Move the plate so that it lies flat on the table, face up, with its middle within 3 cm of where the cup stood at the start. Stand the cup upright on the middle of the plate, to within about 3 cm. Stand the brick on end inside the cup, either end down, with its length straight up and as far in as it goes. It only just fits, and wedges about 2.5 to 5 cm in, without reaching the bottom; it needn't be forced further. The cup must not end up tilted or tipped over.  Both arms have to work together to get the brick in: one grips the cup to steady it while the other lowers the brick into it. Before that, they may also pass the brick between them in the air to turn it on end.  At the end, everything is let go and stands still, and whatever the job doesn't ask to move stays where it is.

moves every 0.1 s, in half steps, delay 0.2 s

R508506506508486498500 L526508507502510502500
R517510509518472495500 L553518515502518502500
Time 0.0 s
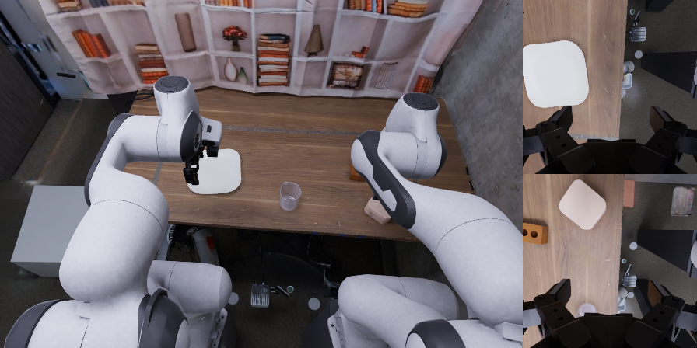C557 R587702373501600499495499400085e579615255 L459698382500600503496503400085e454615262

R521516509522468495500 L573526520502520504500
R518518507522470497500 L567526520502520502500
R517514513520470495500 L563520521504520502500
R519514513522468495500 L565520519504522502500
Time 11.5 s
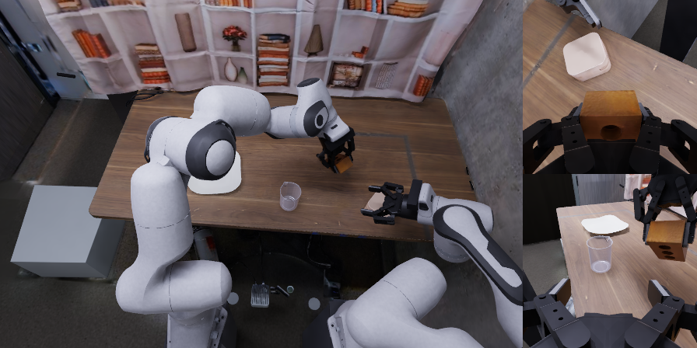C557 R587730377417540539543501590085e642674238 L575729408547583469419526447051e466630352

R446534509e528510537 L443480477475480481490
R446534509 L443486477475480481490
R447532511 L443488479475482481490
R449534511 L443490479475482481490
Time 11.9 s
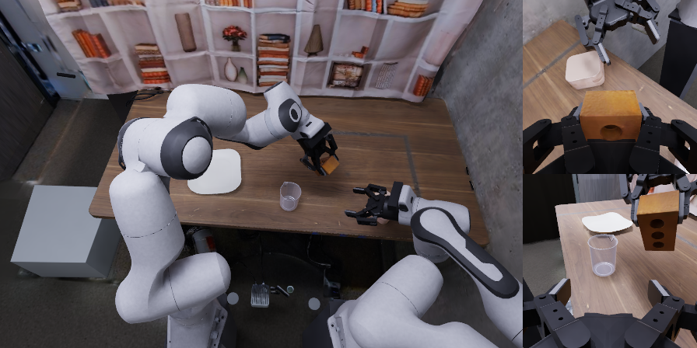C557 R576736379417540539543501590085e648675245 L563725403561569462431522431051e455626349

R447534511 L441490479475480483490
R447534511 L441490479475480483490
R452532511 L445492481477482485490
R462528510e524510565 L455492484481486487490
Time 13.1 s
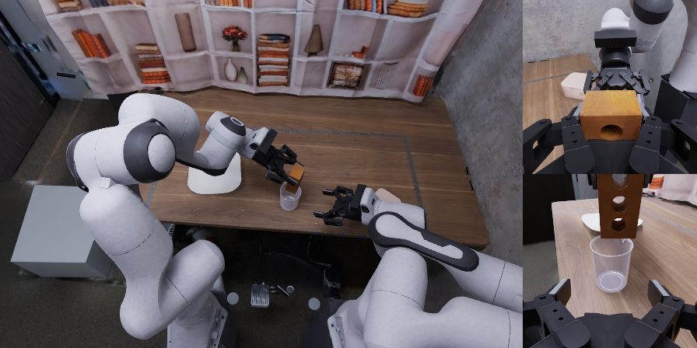C557 R554748384417540539543501590085e660678274 L537724394585536461458503409051e438622341

R492510504 L488496501496494496490
R490508507 L488496499496496496490
R494506504e503508512 L496496500
R500504502e502508502 L502496504
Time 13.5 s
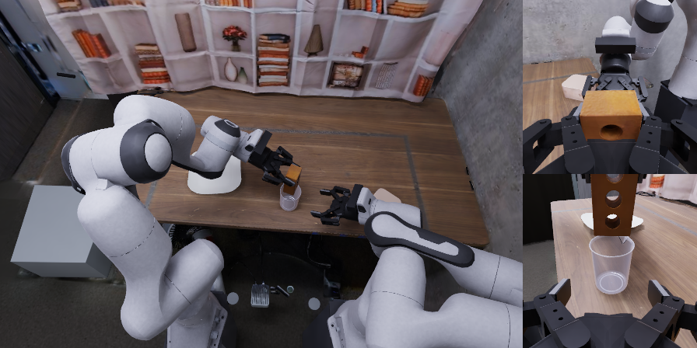C557 R552749385417540539543501590085e661678278 L534723393587532462460499408051e437622340

R504502500 L504498506
R504502500 L502498506
L502498506
L502498506
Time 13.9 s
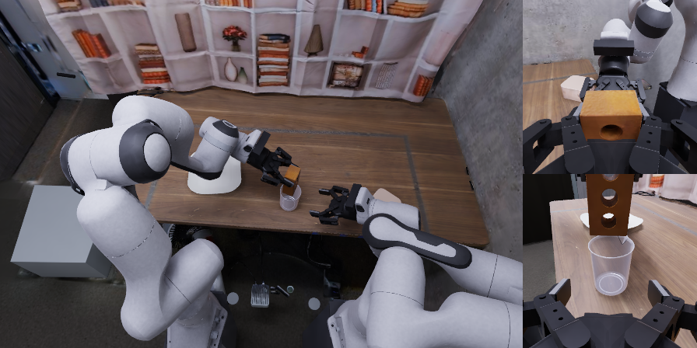C557 R551749385417540540544501590085e661679280 L534723393587531462460499408051e436622340

L502498504
hold
hold
hold
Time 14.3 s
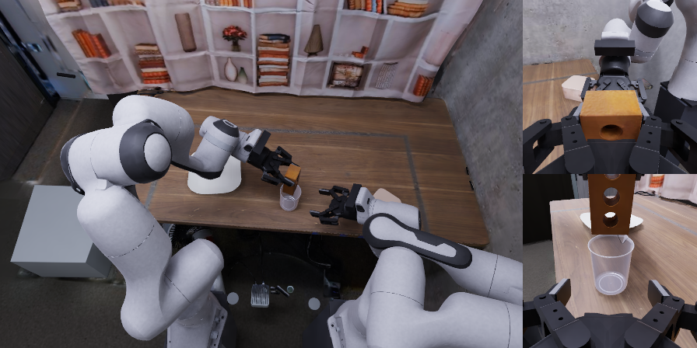C557 R551750385417540540543501590085e661679281 L534723393587531462461500408051e437622340

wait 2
R482510509 L502506498
R463520518 L502510498502500500490
R447526527 L502516498
R445526529 L502516500502500498490
R455524526 L502516500
R461522522 L502514498
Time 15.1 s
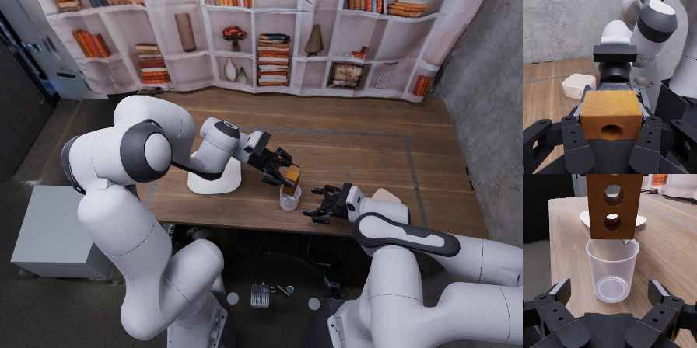C557 R544753388417541539543501590085e662680295 L534725393587532463461501408051e437623341

R475514515 L502508498
R477512513 L500504498
R481512511
R477512511
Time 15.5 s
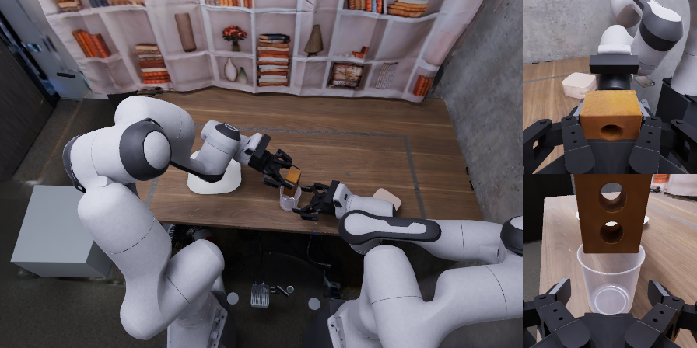C557 R537757392417541539543500590085e659682311 L535727393587532463461501408051e436624342

R477510511
R482508509
R488508507
R490508505
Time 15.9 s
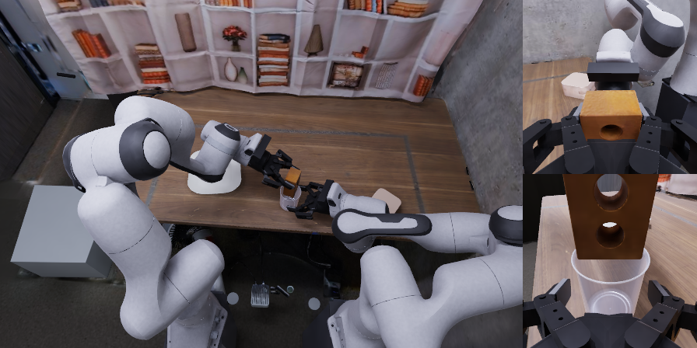C557 R532759394417541539543500590085e657683319 L535727393587531463461501408051e436624343

R488508507e489504527
R490504505e489500523
R492504502
R496504502
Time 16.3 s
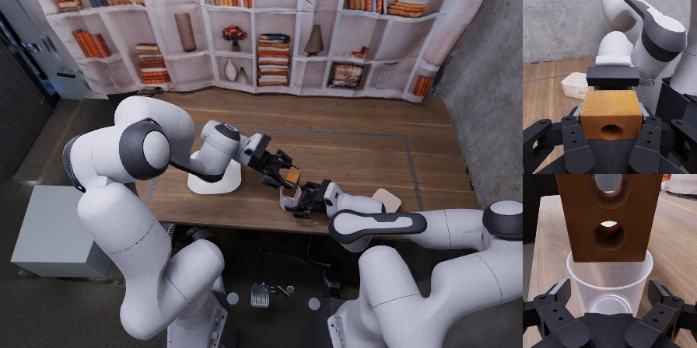C557 R530760395417540539543501590085e656684322 L535727393587532463461501408051e436624343

R500502500500500500460
R498500500500500500460
R498500500500500500460
R500500500500500500460
